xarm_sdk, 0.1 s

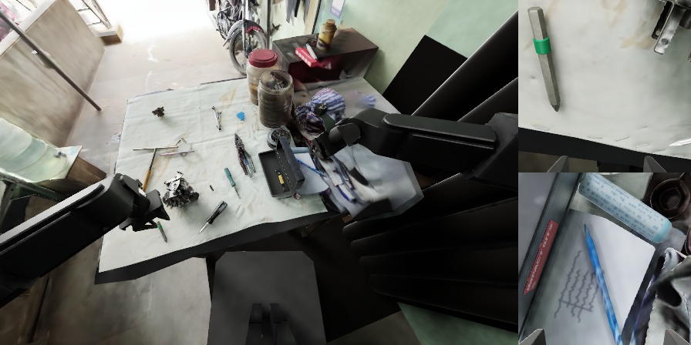R 558 -173 152, 35 24 -91, 57 -82 0, 56. L 340 319 90, -14 -14 -98, 56 -83 3, 35. Base. Camera 220 25 580, 50 0 -87, -1 -100 -1
right.set_servo_cartesian([557.9, -172.6, 152.0, -180.0, -25.0, 34.8])
right.set_gripper_position(478)
left.set_servo_cartesian([340.5, 319.0, 89.5, 178.1, 11.3, 33.7])
left.set_gripper_position(298)
base.move(0.0, 0.0, 0.0)

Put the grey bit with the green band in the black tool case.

right.set_servo_cartesian([557.9, -172.5, 152.0, -179.9, -25.0, 34.9])
right.set_gripper_position(491)
left.set_servo_cartesian([334.2, 326.7, 85.3, 178.7, 11.8, 34.2])
left.set_gripper_position(303)
